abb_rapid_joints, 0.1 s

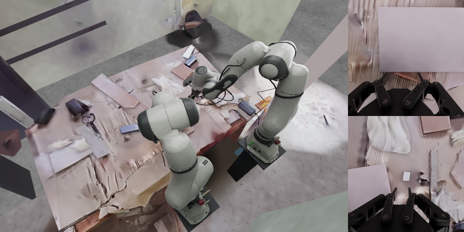R joints 10 14 7 -135 -26 155 35, 522 -153 89, 19 -11 -98, 6 -99 12, 38. L joints 12 18 -32 -149 42 164 -75, 388 110 19, 8 -1 -100, 25 -97 3, 88. Camera -126 472 1154, 47 -31 -83, -56 -83 0
T_ROB_R: MoveAbsJ [10.2,14.3,7.2,-135.1,-25.9,155.5,34.7], vmax, fine, tool0;
T_ROB_R: g_MoveTo 38.0;
T_ROB_L: MoveAbsJ [11.9,17.8,-31.9,-149.1,42.1,164.1,-74.6], vmax, fine, tool0;
T_ROB_L: g_MoveTo 88.1;

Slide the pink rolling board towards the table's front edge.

T_ROB_R: MoveAbsJ [15.9,10.0,4.0,-140.8,-38.6,157.5,46.6], vmax, fine, tool0;
T_ROB_R: g_MoveTo 38.2;
T_ROB_L: MoveAbsJ [11.8,18.7,-31.3,-148.1,42.5,163.7,-74.0], vmax, fine, tool0;
T_ROB_L: g_MoveTo 87.8;
